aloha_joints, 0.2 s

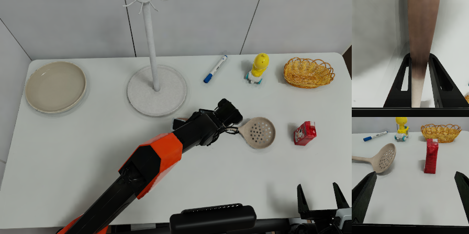R joints -1 0 -1 2 3 2, 117 -327 118, 100 2 -1, 2 -100 -4, 90. L joints -56 145 -125 49 21 -130, 355 -57 19, 51 -5 -86, 84 -15 52, 19. Camera -18 58 854, 44 -2 -90, -3 -100 1
[-0.976, 2.530, -2.181, 0.848, 0.373, -2.273, 0.21, -0.018, 0.003, -0.017, 0.032, 0.056, 0.033, 1.00]

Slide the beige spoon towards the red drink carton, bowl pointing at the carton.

[-0.976, 2.530, -2.181, 0.848, 0.374, -2.272, 0.09, -0.018, 0.003, -0.017, 0.032, 0.056, 0.033, 1.00]
